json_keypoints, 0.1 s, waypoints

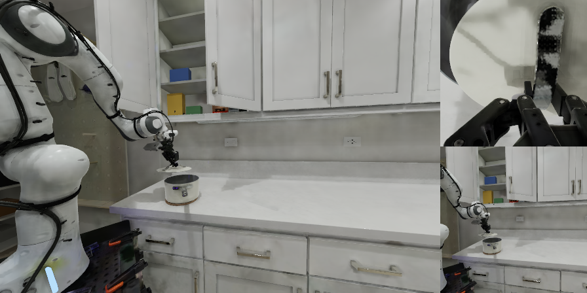R 445 242 200, 37 9 -92, -27 96 -2, 22. Camera 153 -599 350, 61 79 -5, 79 -61 -2
{"arm": {"points": [400.5, 231.4, 310.6, 451.1, 221.5, 200.2, 439.7, 261.8, 199.3]}}

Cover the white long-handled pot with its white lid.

{"arm": {"points": [411.2, 188.6, 303.2, 463.6, 187.5, 194.8, 460.0, 207.2, 194.7]}}
